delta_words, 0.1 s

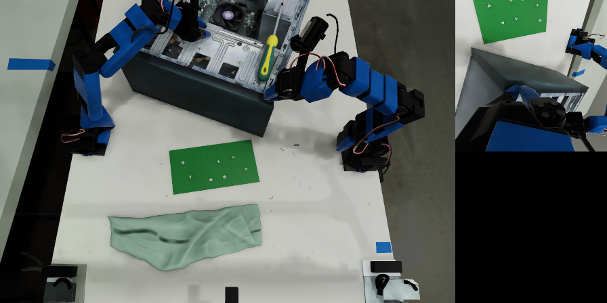R 86 495 296, -64 76 11, -77 -63 -11, 0. L -36 518 482, 53 74 41, 43 18 -88, 17. Camera 678, 3 94 34, 100 -4 0

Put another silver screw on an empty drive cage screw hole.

R right 1 down 9 away 2 tipaway 0 L right 1 up 5 near 2 open 1
